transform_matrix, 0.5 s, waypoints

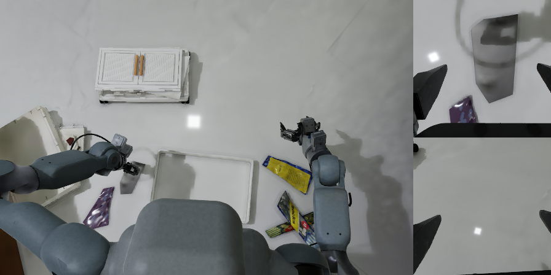R 536 -326 224, 78 22 -59, 28 -96 0, 101. L 347 312 86, 9 -2 -100, -33 -94 -1, 92. Camera 36 -27 1518, 30 2 -95, 5 -100 0
right matrix: 0.565 0.277 0.777 0.536 0.167 -0.961 0.221 -0.326 0.808 0.005 -0.589 0.224; gripper: 0.101
left matrix: 0.940 -0.327 0.095 0.347 -0.326 -0.945 -0.023 0.312 0.097 -0.009 -0.995 0.086; gripper: 0.092

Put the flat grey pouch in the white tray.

left matrix: 0.945 -0.312 0.094 0.334 -0.311 -0.950 -0.028 0.306 0.098 -0.002 -0.995 0.075; gripper: 0.091
